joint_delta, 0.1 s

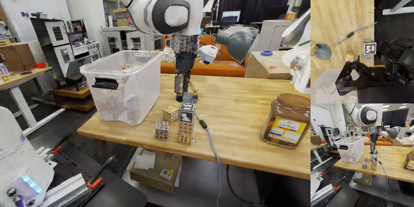R joints -32 12 6 -128 0 138 -130, 487 -238 211, 0 2 -100, -97 -22 0, 81. Camera -1 -468 486, 70 52 -49, 57 -82 -5

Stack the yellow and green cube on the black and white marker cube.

R525391527437549464569501
